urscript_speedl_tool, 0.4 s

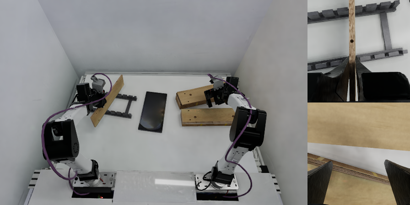R 361 864 622, -17 73 66, 93 -11 36, 92. L -299 838 601, 28 59 76, 95 -3 -32, 8. Camera 972, -1 82 57, 100 1 0

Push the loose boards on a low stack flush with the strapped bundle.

speedl(in_tool([0.003, -0.002, 0.064, 0.01, -0.01, 0.04]), a=5) # right
rq_move(0) # right
speedl(in_tool([0.017, 0.333, 0.044, -0.13, 0.01, 0.09]), a=5) # left
rq_move(255) # left
